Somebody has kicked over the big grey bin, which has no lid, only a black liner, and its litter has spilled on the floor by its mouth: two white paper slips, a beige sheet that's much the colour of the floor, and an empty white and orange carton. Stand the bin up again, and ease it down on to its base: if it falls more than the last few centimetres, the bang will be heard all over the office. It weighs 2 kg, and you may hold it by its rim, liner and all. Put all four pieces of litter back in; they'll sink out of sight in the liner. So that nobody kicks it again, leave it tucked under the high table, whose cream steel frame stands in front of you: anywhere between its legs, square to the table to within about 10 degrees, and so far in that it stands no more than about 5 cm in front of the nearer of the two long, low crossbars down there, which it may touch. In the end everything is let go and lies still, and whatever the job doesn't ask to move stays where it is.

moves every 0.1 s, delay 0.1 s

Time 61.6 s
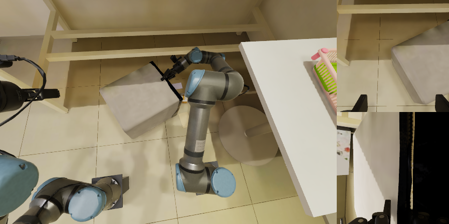C569 R501721394424550458540586530024 L403611302493587549599501514087

R487469488
R485462484500501500490
R486461482500502499479
R487460480500503499480
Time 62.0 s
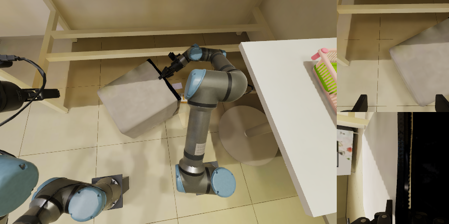C569 R496710389424550458541586530019 L403611302493587549599501514087

R486460479501504498481
R488461479501505498483
R489462480502505497484
R492466483502505497485
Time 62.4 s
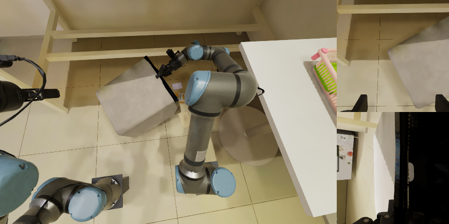C569 R491696382424552462544585529014 L403611302493587549599501514087

R494468484502505496486
R496471486502506496488
R497472487503506495488
R497472488503506494489
